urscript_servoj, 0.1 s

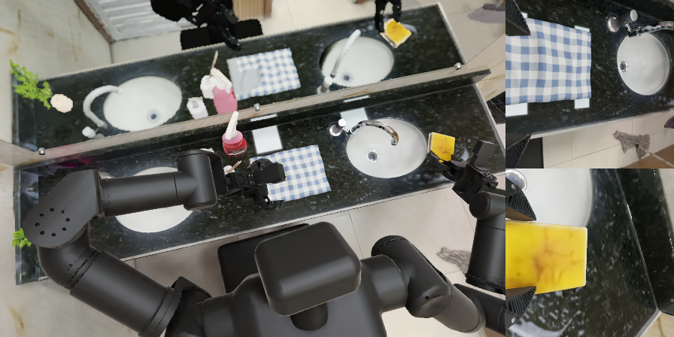R joints 42 -37 -58 -109 -56 57 4, 273 -681 59, 60 -26 -76, -41 -91 -1, 77. L joints 61 140 58 -136 91 27 0, 280 -50 178, 0 -64 -77, -100 0 0, 107. Camera 155 65 1029, 22 -5 -97, -21 -98 0
servoj([0.7386, -0.6383, -1.0185, -1.8968, -0.9819, 1.0026, 0.0646]) # right
rq_move(72) # right
servoj([1.0723, 2.4393, 1.0091, -2.3775, 1.5847, 0.4784, -0.0045]) # left
rq_move(2) # left

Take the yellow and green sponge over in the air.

servoj([0.9391, -0.6189, -1.0074, -2.0426, -0.8821, 0.8724, 0.2804]) # right
rq_move(103) # right
rq_move(0) # left
